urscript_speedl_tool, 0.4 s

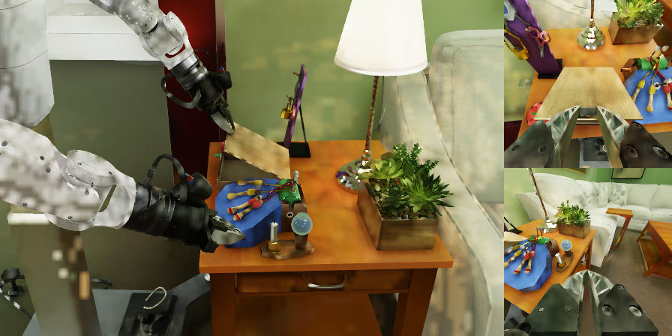R -28 530 696, 78 53 33, 39 0 -92, 7. L -57 533 1179, 56 83 -2, -3 0 -100, 26. Camera 681, 0 49 87, 100 0 0

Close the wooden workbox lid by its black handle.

speedl(in_tool([0.000, 0.000, 0.000, 0.00, 0.00, 0.00]), a=5) # right
rq_move(239) # right
speedl(in_tool([-0.124, 0.000, 0.097, 0.00, 0.08, 0.01]), a=5) # left
rq_move(211) # left
